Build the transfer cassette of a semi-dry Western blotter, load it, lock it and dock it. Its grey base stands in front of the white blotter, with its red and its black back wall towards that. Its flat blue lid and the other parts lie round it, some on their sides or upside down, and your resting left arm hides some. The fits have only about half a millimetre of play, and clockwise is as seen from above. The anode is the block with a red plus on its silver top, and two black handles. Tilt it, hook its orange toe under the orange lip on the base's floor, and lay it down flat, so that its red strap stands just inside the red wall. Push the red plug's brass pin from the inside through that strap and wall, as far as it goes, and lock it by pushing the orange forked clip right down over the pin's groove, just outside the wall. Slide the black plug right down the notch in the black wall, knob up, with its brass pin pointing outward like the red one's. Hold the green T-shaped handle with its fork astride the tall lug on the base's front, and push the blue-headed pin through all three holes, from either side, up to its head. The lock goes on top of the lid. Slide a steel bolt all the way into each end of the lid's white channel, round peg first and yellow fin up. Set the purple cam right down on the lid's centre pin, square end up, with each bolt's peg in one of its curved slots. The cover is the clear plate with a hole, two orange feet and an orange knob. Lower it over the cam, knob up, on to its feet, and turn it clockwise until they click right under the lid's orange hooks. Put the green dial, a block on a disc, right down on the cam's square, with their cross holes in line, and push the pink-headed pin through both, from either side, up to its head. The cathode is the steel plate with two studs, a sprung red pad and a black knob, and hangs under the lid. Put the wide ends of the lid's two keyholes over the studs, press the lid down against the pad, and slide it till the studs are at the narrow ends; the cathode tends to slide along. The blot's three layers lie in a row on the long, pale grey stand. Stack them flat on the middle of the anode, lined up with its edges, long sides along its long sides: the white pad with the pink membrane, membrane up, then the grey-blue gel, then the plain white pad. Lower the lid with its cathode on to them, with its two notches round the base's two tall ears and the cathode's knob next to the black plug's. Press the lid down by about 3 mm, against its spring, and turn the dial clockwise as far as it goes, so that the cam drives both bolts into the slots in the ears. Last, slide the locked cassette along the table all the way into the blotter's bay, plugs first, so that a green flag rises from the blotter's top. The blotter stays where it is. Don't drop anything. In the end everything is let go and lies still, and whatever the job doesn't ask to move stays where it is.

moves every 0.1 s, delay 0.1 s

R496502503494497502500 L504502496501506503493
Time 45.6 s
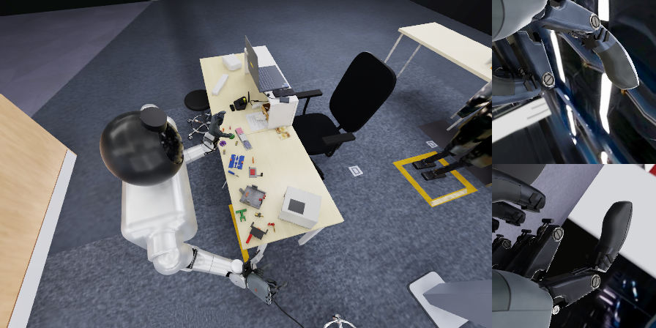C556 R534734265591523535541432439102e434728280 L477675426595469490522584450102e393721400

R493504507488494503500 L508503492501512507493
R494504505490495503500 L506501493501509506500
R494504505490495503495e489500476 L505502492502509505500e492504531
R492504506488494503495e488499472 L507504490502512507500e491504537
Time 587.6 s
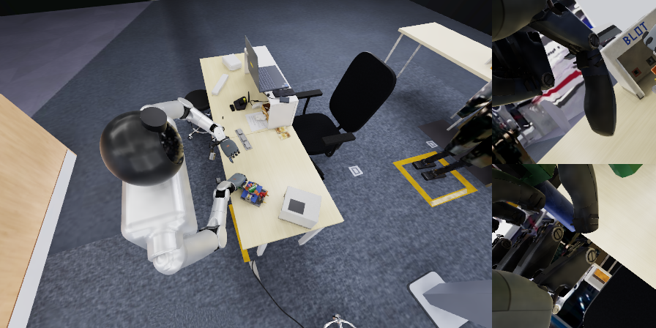C556 R487768385539592491536494593012e464720298 L477747421541591491465525590037e406691473

R515500488500498499494
R515500489500497499494
R515500490
R515500490500499499494
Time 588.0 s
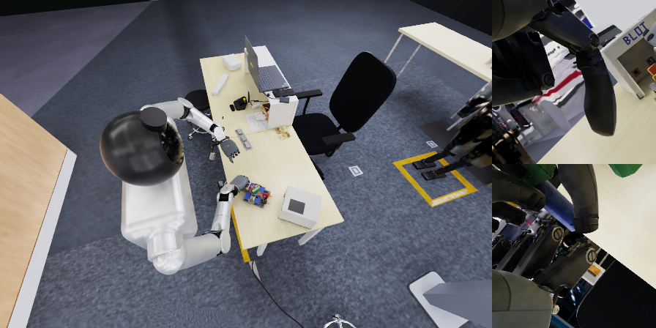C556 R492768381540592493531493595012e468721293 L477747421541591491465525590037e406691473

R515500491500499500494
R516500491500499500494
R516499492
R515499493
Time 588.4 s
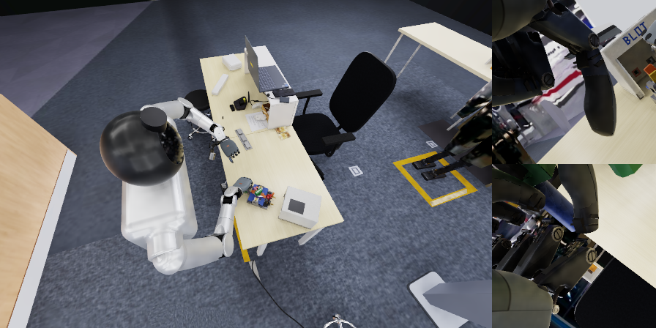C556 R496768378540592495529493596012e472721290 L477747421541591491465525590037e406691473

R515500494
R513500494
R512499495
R511499496
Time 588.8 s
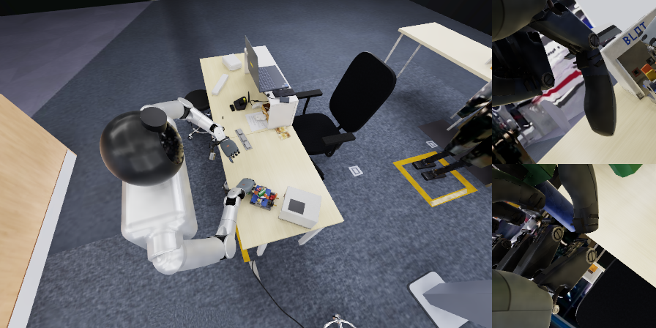C556 R500768376540592495528493596012e474720289 L477747421541591491465525590037e406691473

R510500496
R510500496
R510500496
R509499497
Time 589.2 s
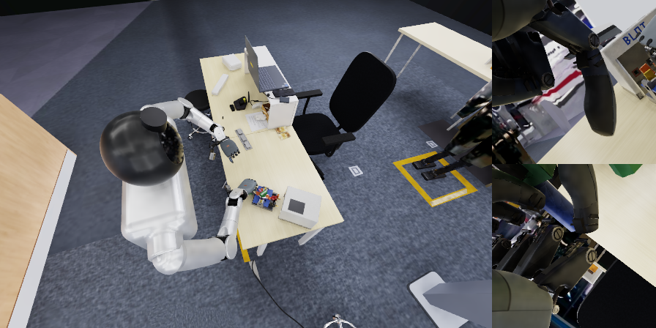C556 R503768375540592495528493596012e475720288 L477747421541591491465525590037e406691473

R508499497
R507500497
R508500497
R508499498
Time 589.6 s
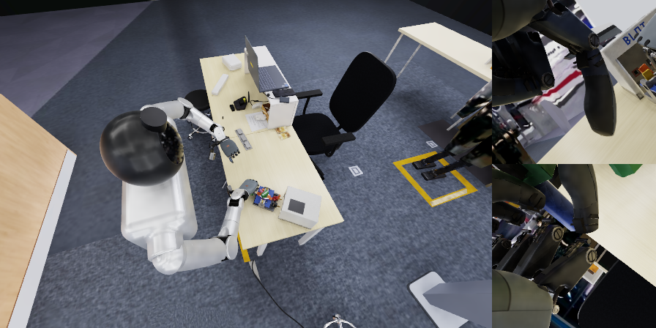C556 R505768375540592495528493596012e476719288 L477747421541591491465525590038e406691473

R508499498
R508499497500502500494
R508499497
R508500497
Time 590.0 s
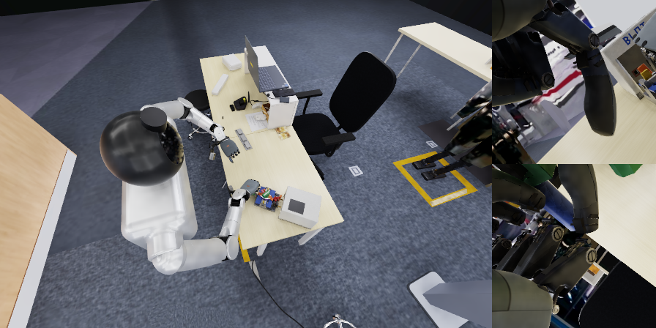C556 R507768374540592494529493595012e477719288 L477747421541591491465525590038e406691473

R508500498
R508499498
R507499498
R505499498
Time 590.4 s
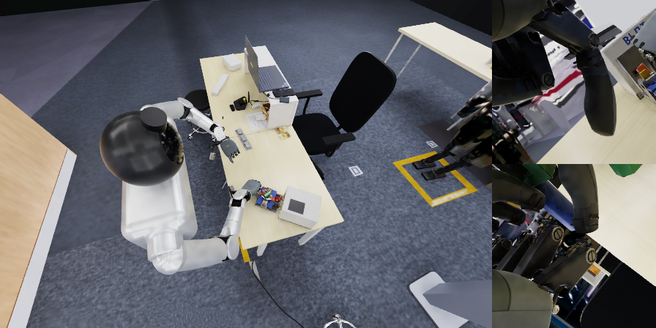C556 R508768374540592494529493595012e477718288 L477747421541591491465525590038e406691473

R504499498
R504499498
R503500499
R503499499
R502499499
hold
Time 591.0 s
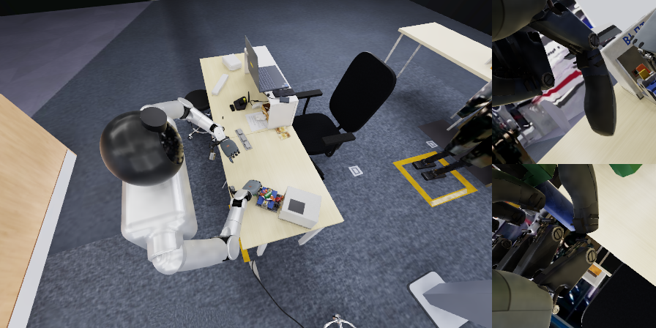C556 R509768374540592494530493595012e478718288 L477747421541591491465525590038e406691473

hold
hold
R505500501500502499494
R509501501500504500494
R511500500
